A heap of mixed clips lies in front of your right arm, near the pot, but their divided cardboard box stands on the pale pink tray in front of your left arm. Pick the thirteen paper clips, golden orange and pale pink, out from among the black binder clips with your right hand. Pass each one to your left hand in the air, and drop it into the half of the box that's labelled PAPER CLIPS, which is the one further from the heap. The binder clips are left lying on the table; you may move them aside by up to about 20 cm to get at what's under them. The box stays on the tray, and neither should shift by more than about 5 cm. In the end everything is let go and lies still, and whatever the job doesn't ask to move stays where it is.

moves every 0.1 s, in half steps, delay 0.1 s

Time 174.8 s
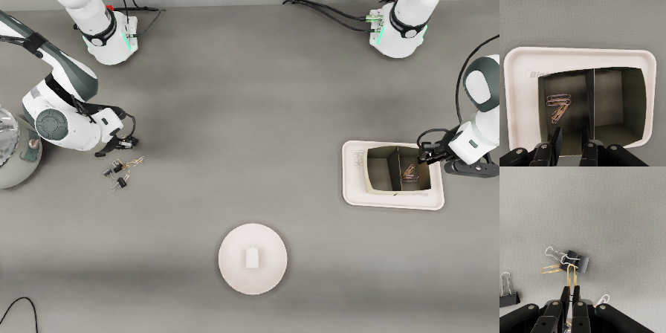C570 R387746357503596527599501486009e324611415 L614727332479598502402479505026e622592427

R504504500
R504504500
R532498495504510498492 L468494503498500506500
R560492490506522496492 L438492506498500514500
R578488485508528498492 L416490509499500518500
R589486479508534500492 L398486511499500522500
R595484477508538502492 L394486514499500524500
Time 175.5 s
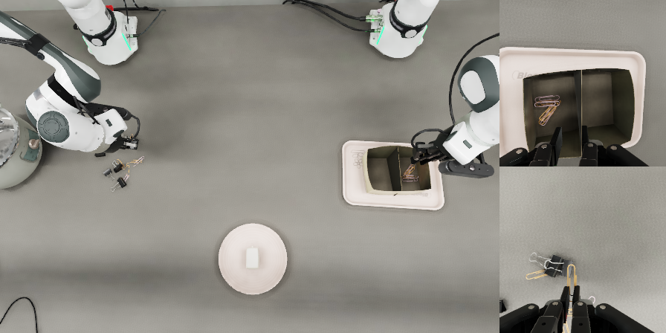C570 R394745357508595529597498478009e325612413 L608727332475597502403475505026e621592427

R589486479508536502492 L400484513499500524500
R589486479508538502492 L400484515499500524500
R589486477510538500492 L400482515499502524500
R585486477510538500492 L402482513499502524500
R587486477508538500492 L400482513499502524500
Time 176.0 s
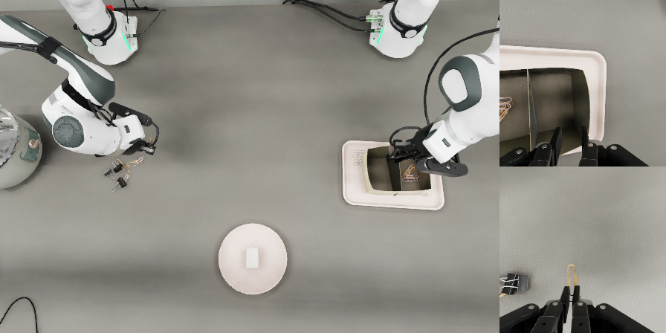C570 R411742355516594531591499458009e330614407 L590725334464593503407464503026e619592427

R591486477508540500492 L398482511497500526500
R589486481508538500492 L404484511497500524500
R591486481510538498492 L402484511497500524500
R591484479510538498492 L402486509497500524500
R587486479508538498492 L406488509497500524500
